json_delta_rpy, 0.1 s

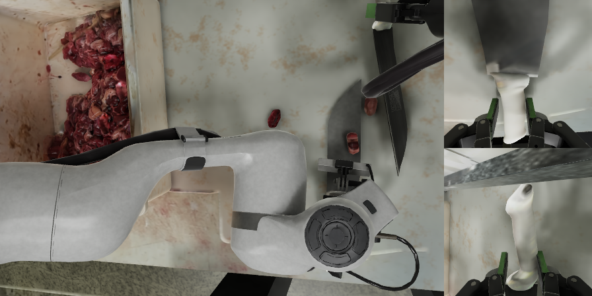R 634 -73 53, 24 67 -70, 14 -74 -66, 42. L 250 3 25, -22 2 -98, -8 -100 0, 41. Camera 453 -14 841, -6 28 -96, -2 -96 -28

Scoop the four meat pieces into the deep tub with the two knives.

{"right": {"position": {"x": 0.0, "y": 0.4, "z": -2.9}, "rotation": {"roll": 0.0, "pitch": 0.2, "yaw": -0.1}, "grip": 0.03}, "left": {"grip": 0.01}}
